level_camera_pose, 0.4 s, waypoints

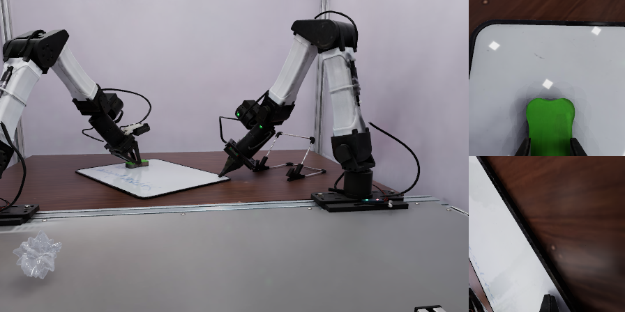R -35 254 1088, -68 73 8, 73 68 -4, 0. L -323 244 1228, 46 79 41, 70 -3 -72, 30. Camera 270, 0 18 98, 100 0 0
R491563522432573508573568496000 L419561557546579541570497428030

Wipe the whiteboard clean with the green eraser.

R494568520437577506577564491000 L413564560543581539569498427000
